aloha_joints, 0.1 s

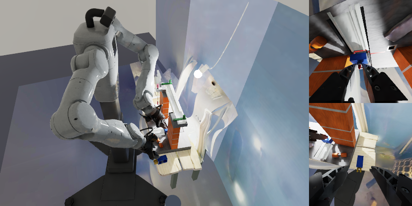R joints -71 -2 10 -118 70 3 -17, 270 -305 131, 51 21 -84, 39 -92 1, 60. L joints 36 -84 28 -85 70 20 -67, 347 -78 77, 58 -7 -81, 7 100 -4, 13. Camera 272 -894 1058, -1 73 -69, 100 1 0
[0.623, -1.468, 0.489, -1.479, 1.224, 0.343, -1.168, 0.17, -1.231, -0.028, 0.169, -2.051, 1.221, 0.047, -0.290, 0.76]

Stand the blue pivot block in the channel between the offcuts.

[0.636, -1.467, 0.488, -1.451, 1.215, 0.337, -1.137, 0.00, -1.231, -0.028, 0.169, -2.051, 1.221, 0.047, -0.290, 0.76]
